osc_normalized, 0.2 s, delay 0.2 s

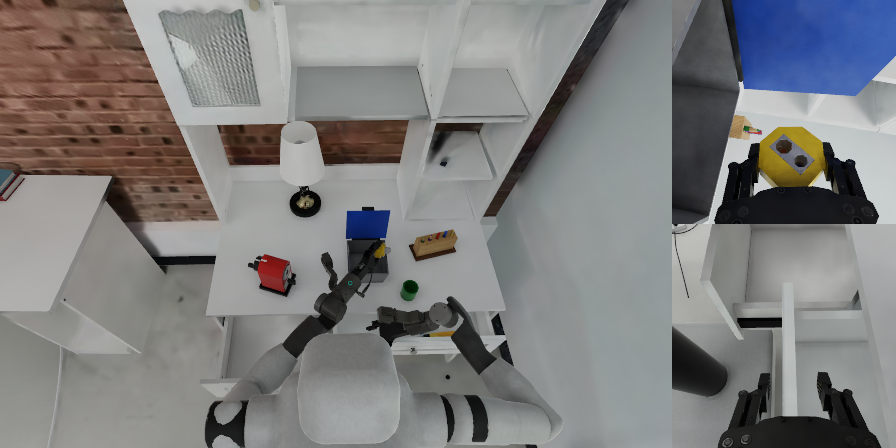R 281 -106 13, 0 76 -65, 100 0 1, 44. L 525 -138 148, 78 -63 -4, 13 10 99, 54. Camera -96 25 1195, 57 -2 -82, -2 -100 1

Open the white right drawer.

[0.001, -0.001, -0.086, 0.000, 0.000, 0.000, -0.22, 0.000, 0.000, 0.000, 0.000, 0.000, 0.000, 0.62]
